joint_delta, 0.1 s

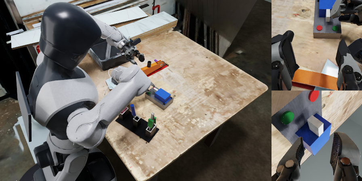R joints 32 -100 -40 -91 -20 19 72, 494 14 97, 76 -20 -62, 65 14 75, 39. L joints 134 57 -97 -85 7 -41 50, 505 174 191, 28 -89 -37, -95 -30 0, 55. Camera -51 -719 1037, 35 59 -73, 86 -51 0

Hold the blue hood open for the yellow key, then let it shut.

R551522535466519482518499 L500500500500500500500501
